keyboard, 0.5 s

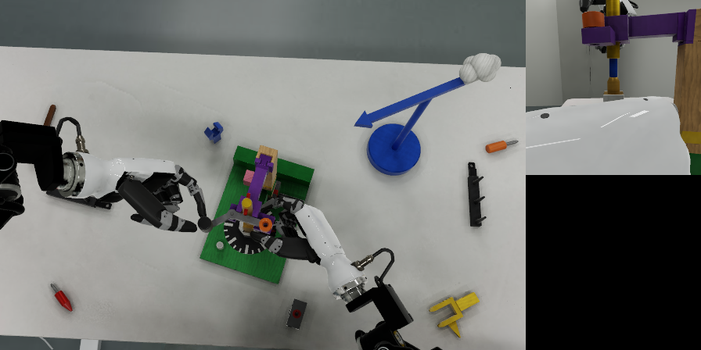R -14 817 174, -98 -12 14, 14 -1 99, 22, tips -42 131 183, -42 174 195, -48 131 147, -67 136 137, -87 143 129. L -84 696 153, 83 18 -53, 30 65 70, 23, tips 18 112 196, 17 171 199, 28 130 154, 49 134 148, 71 139 144. Camera 956, 0 96 30, 100 0 0

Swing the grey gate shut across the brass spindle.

R> z14 thumb 0 -2 1 index 0 2 0 L> x3
